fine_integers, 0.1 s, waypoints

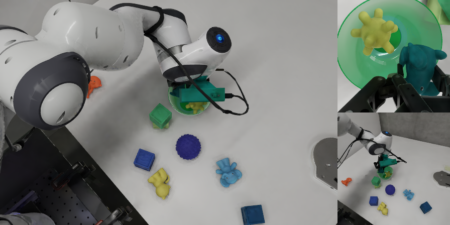R 629 60 105, -10 23 -97, -78 59 22, 45. Camera 280 -245 1082, 24 26 -94, 72 -69 0
62862,6044,10522,-13674,27853,3897,4477

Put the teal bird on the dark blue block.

62631,6028,11039,-13691,27853,3861,442
